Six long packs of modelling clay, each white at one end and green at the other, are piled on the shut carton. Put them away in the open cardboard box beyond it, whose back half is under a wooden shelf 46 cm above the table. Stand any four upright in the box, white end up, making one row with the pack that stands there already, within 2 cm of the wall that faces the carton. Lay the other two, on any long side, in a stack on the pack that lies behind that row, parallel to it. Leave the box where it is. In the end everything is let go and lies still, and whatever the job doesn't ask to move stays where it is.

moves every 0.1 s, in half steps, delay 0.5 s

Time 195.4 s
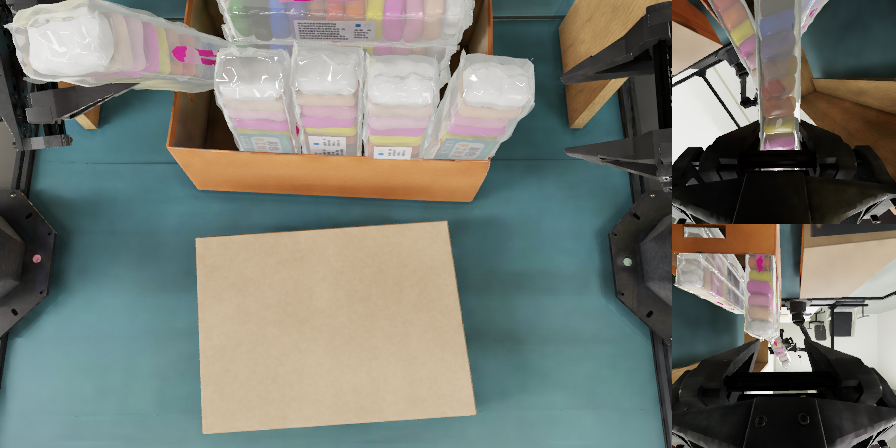C575 R548620307417556507493501400064 L454615321596522518492461592039

L506562501474502509490
L504560499476502508490
L504560499476502508490
L503556498479502508490
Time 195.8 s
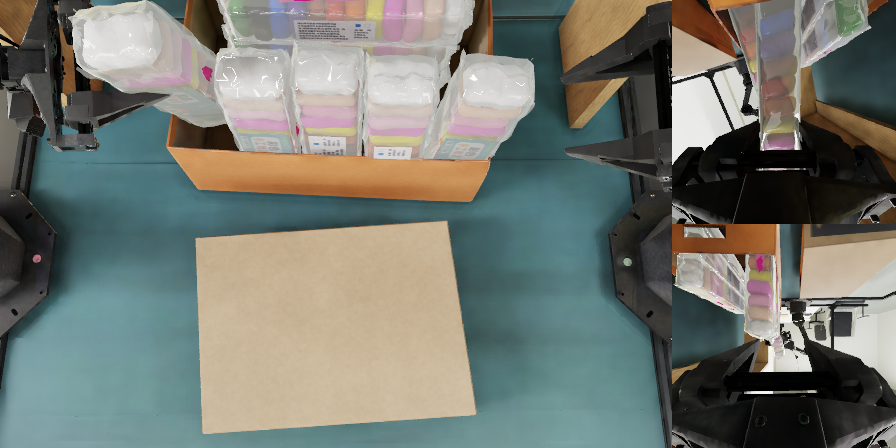C575 R548620307417556507493501400064 L457627324594532512495477597039

L505548496480502507490
L504544495482502506490
L502542496482502506490
L501542494482500506490
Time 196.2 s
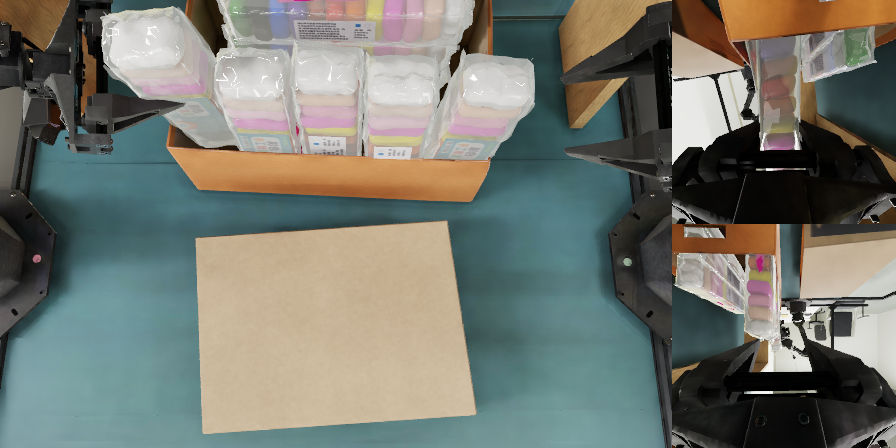C575 R548620307417556507493501400064 L458634325593536508497486599039

L500542497485500506490
L501536494485500506490
L500530493486500505490
L500526493488502504490
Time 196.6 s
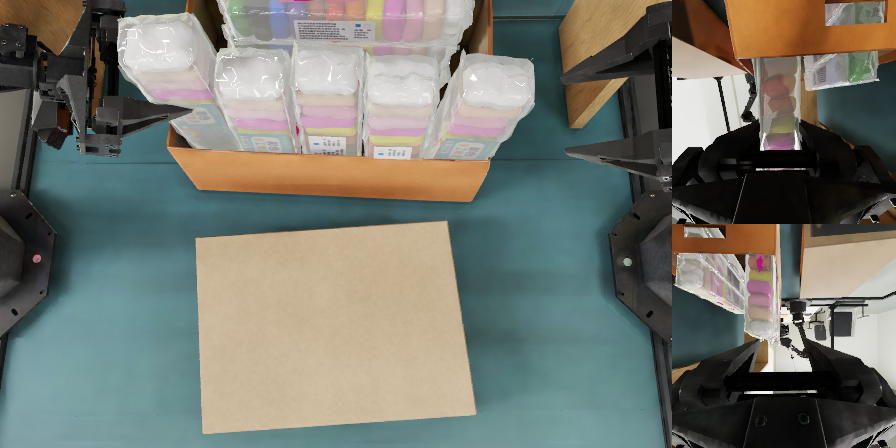C575 R548620307417556507493501400064 L459638325592539505498491600039

L500526493488500504490
L498524494490500503490
L498522494490500503490
L498516494491500502490
